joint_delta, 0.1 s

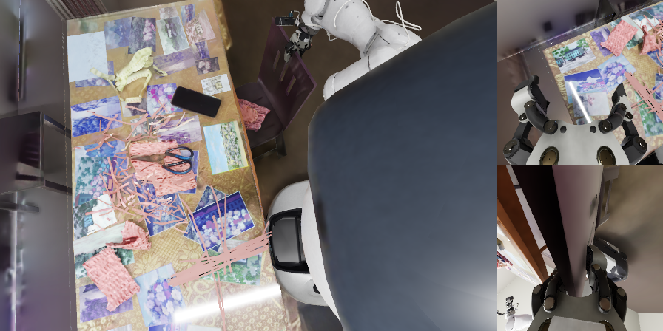R joints -131 -51 150 -62 -5 -4 75, 27 -678 3, 34 14 -93, -86 -35 -37, 21. L joints 82 -84 -116 -117 61 -35 -70, 459 343 197, 78 -22 -59, -29 -96 -2, 121. Camera 226 1 891, -2 -28 -96, -100 6 0

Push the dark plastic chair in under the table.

R498492501482500518496479
